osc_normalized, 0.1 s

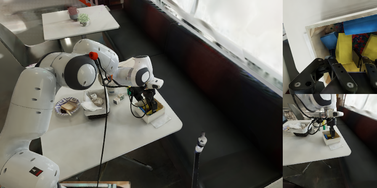R 501 -431 31, -26 -20 -95, 88 36 -31, 41. Camera -242 -365 904, 71 0 -70, 1 -100 0

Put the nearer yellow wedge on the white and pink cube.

[0.000, 0.000, 0.000, -0.006, -0.004, 0.000, 0.08]
